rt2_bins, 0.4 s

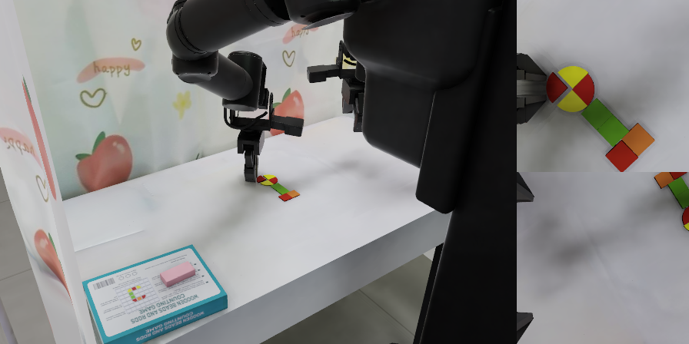R 334 -233 112, 0 1 -100, 86 -51 0, 106. L 422 27 14, 0 0 -100, -69 72 0, 16. Camera -466 644 674, 69 -50 -52, -59 -81 0

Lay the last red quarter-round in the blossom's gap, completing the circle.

0 128 128 128 128 128 128 2 124 125 128 128 128 128 219
